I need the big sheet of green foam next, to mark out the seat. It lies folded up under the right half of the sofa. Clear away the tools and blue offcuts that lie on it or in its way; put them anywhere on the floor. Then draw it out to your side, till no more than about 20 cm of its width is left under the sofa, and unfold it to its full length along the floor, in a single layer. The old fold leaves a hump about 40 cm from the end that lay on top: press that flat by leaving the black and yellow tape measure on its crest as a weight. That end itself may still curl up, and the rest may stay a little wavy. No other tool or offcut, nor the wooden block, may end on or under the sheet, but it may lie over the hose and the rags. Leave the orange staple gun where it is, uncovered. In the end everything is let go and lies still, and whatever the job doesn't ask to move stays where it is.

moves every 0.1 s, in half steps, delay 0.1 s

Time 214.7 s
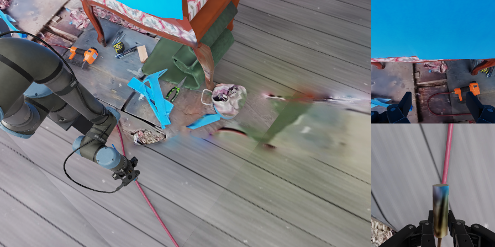C566 R418769299500600500426500433025 L253635539526589538583500444088

R366524437500528500490
R366526437500528500490
R374530439500530500490
R378534441500530500490
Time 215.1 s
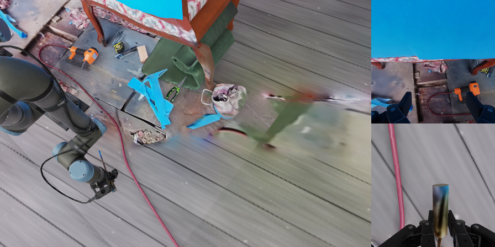C566 R394774288500600500415500447025 L253635539526589538583500444088

R410552457500520500490
R440568472500508500490
R477568488
R490556494
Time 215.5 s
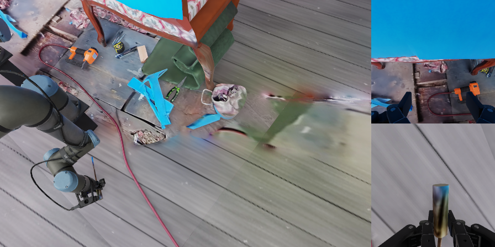C566 R379784280500600500410500457025 L253635539526589538583500444088

R502540499
R502534499
R502518499500500500518
R502510499500500500518
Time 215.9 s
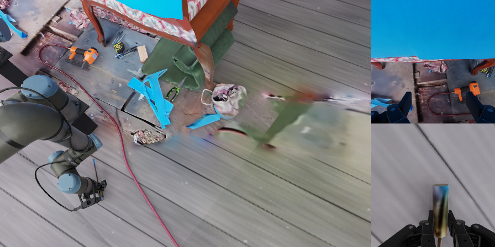C566 R378791280500600500410500457025 L253635539526589538583500444088

R500502500500500500518
R500500500500500500511
hold
hold
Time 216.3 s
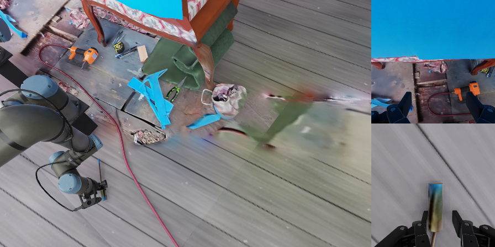C566 R378792280500600500410500457043 L253635539526589538583500444088

hold
R502474499
R500448500
R510412506500500500540
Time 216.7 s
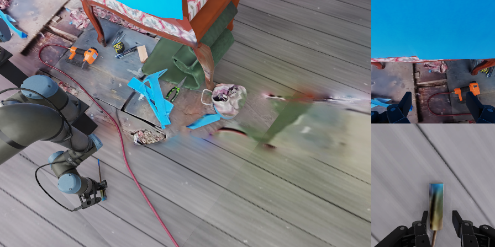C566 R378790280500600500410500457043 L253635539526589538583500444088

R520398514500500500540
R560410544500502500540
R590434568500502500529
R616458588500504500516
